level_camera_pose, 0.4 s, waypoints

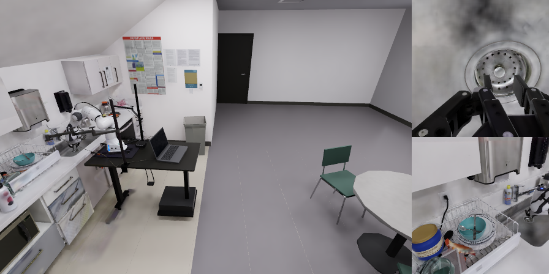R -1747 1337 2315, -17 98 14, -73 -3 -68, 33. Camera 1231, 0 45 89, 100 0 0
R063834829483598514427497432033

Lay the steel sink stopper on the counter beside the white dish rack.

R060835830482597516430498429033
